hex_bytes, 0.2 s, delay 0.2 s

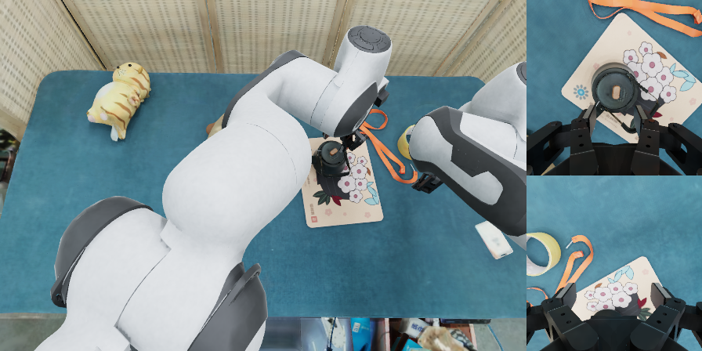R 366 691 294, -3 100 2, -43 0 -90, 85. L 187 732 390, 5 100 -2, 69 -5 -72, 44. Camera 879, 1 93 37, 100 -1 0

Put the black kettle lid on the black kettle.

8008008008008008000008197FC8357FE80C7FB000
